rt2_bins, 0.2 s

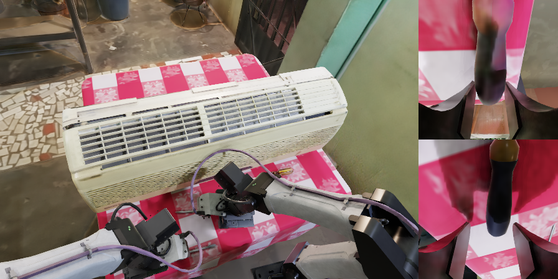R 200 -217 28, 17 9 -98, 98 -13 16, 56. L 112 97 27, 0 -11 -99, -100 -7 1, 37. Camera -20 15 777, 54 -22 -81, -23 -97 11

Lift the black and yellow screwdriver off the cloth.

0 125 126 124 125 132 127 102 128 129 128 129 127 128 103
